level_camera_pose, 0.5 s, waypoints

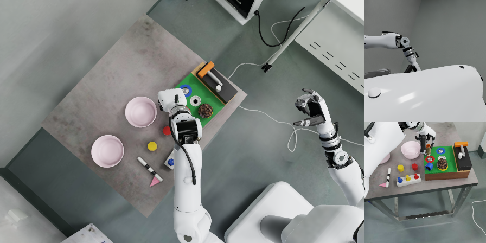R 380 831 187, -82 -57 2, 18 -23 96, 95, tips -40 94 192, -37 203 200, -50 121 152, -70 125 143, -91 131 136. L -5 881 187, 21 97 -8, -29 14 95, 47, tips 21 88 202, 22 170 214, 33 118 159, 55 122 155, 77 127 151. Camera 1001, 0 99 16, 100 0 0
R595708297418443502518477596095t500500500i500500500m500500500r500500500l500500500 L499720297521597492471514595047t500500500i500500500m500500500r500500500l500500500

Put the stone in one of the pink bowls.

L470722298485599494475502597000i500501500
